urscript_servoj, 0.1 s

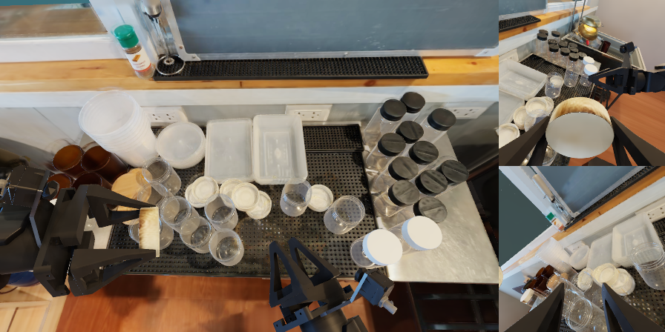R joints -33 57 54 -116 -103 -22 -14, 473 -203 201, 90 42 -11, 26 -73 -63, 38. L joints 59 -29 -58 93 84 -14 -40, 478 -25 276, 20 -92 -32, -92 -30 27, 60. Camera 416 -168 576, 45 5 -89, 3 -100 -4
servoj([-0.5763, 1.0018, 0.9493, -2.0313, -1.7956, -0.3876, -0.2386]) # right
rq_move(158) # right
servoj([1.0248, -0.5141, -1.0108, 1.6310, 1.4643, -0.2509, -0.7035]) # left
rq_move(102) # left

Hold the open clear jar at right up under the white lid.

servoj([-0.5878, 0.9668, 0.9701, -2.0739, -1.7471, -0.6029, -0.2922]) # right
rq_move(80) # right
servoj([1.0519, -0.4938, -1.0039, 1.6522, 1.5644, -0.1272, -0.7760]) # left
rq_move(138) # left
